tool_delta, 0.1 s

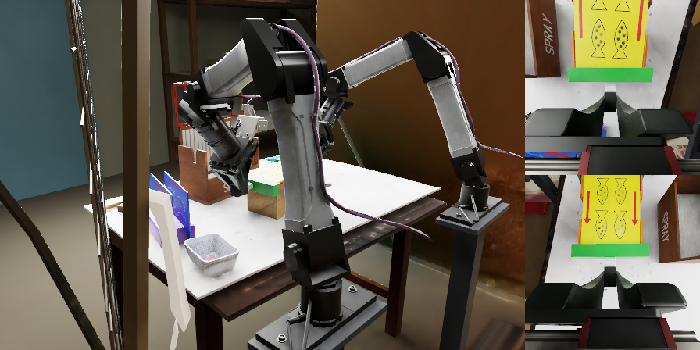R 123 327 1129, -52 61 -60, -76 1 65, 22. L -53 325 927, 42 77 49, 77 -1 -64, 22. Camera 427, 0 31 95, 100 1 0

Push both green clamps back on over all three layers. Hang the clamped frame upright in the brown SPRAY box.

R505498500501501499485 L508500502499503502485
